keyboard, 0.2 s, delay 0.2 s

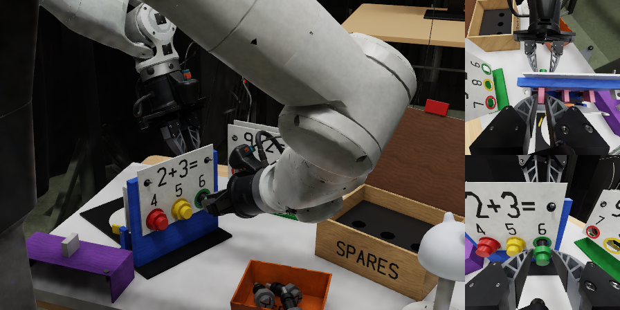R -31 515 917, -60 47 64, 73 0 68, 33. L -81 451 974, 31 90 -32, -72 0 -69, 9. Camera 611, 0 42 91, 100 0 0

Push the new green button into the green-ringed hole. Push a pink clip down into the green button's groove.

R> a2 w2 x33 L> x9
